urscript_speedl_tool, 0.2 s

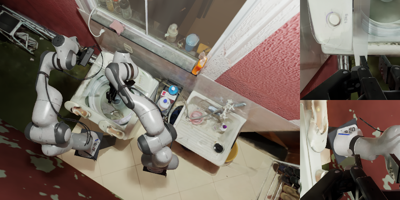R -252 1111 213, -30 68 -67, -37 -73 -58, 40. L -448 1155 519, 8 99 14, -50 16 -85, 22. Camera 1899, 0 98 19, 100 0 0

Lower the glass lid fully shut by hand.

speedl(in_tool([0.000, 0.000, 0.000, 0.00, 0.00, 0.00]), a=5) # right
rq_move(140) # right
speedl(in_tool([-0.002, 0.134, 0.008, 0.37, 0.03, 0.00]), a=5) # left
rq_move(255) # left
